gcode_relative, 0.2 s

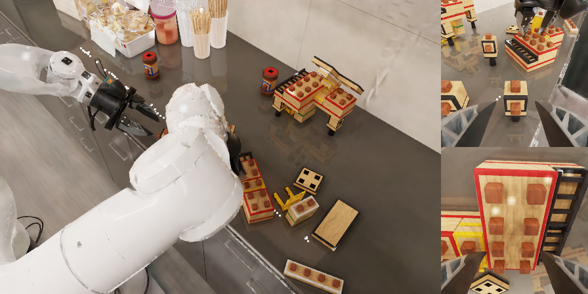R 526 -100 66, 36 -19 -91, 47 88 0, 58. L 431 145 96, 46 -74 -49, -85 -53 0, 43. Camera 133 -458 807, 42 46 -78, 74 -67 0

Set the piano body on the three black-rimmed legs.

T1 G91 G1 X0.5 Y0.3 Z-2.1 A0.1 B0.0 C-0.4 S17.6
T2 G91 G1 X0.0 Y0.0 Z0.0 A0.0 B0.0 C0.0 S44.1
